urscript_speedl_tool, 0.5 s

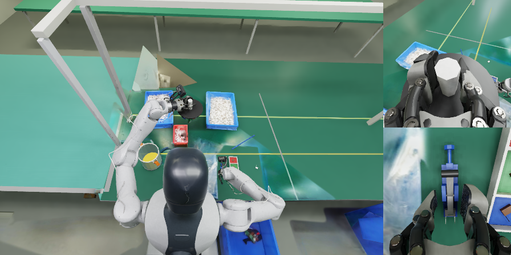R 290 1388 484, -3 91 41, 100 0 7, 37. L 27 815 716, 89 21 40, 41 0 -91, 27. Camera 1408, 2 84 55, 100 -2 0

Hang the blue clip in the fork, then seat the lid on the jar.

speedl(in_tool([0.005, 0.000, -0.005, 0.00, 0.00, 0.00]), a=5) # right
rq_move(255) # right
speedl(in_tool([0.000, 0.000, 0.000, 0.00, 0.00, 0.00]), a=5) # left
rq_move(255) # left
